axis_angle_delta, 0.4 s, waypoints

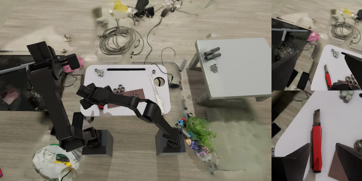R 255 223 85, 48 25 -84, 51 -86 3, 47. L 280 329 383, 71 26 -65, 35 -94 1, 86. Camera -148 -15 943, 46 0 -89, -2 -100 -1

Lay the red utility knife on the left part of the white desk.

right position: -1.1 -2.0 2.1; rotation: -0.59 0.57 -0.57 0.4
left rotation: 0.53 -0.07 0.85 0.1
